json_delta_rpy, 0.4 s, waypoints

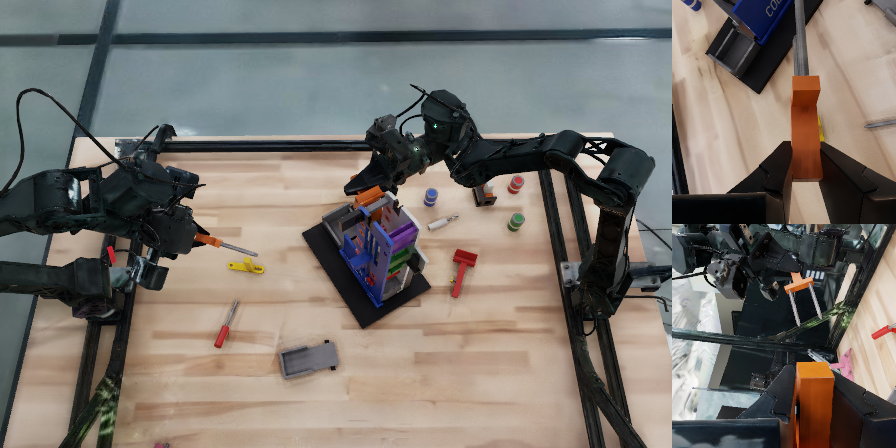R 140 -9 230, -48 88 -1, 10 4 -99, 12. L 57 241 221, 14 -57 -81, -87 32 -38, 13. Camera -310 11 1041, 43 1 -90, 0 -100 -1

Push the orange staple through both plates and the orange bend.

{"right": {"position": {"x": 0.6, "y": 4.0, "z": 3.5}, "rotation": {"roll": 1.7, "pitch": -2.6, "yaw": 3.0}, "grip": 0.00}, "left": {"position": {"x": 0.0, "y": 0.0, "z": -0.1}, "rotation": {"roll": 0.1, "pitch": 0.1, "yaw": 0.1}, "grip": 0.00}}
